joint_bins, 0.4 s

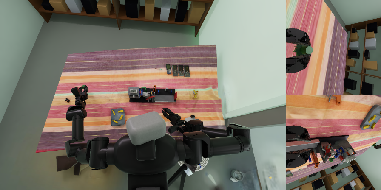R joints -26 -84 93 -130 11 10 -29, 283 -170 116, 69 57 -44, 63 -17 76, 20. L joints 2 41 7 -86 44 25 5, 546 540 100, 85 17 -50, 20 -98 0, 22. Camera 66 0 1286, 30 0 -96, -5 -100 -2

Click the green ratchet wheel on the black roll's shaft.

128 128 128 128 128 128 128 56 133 129 128 124 126 125 128 0
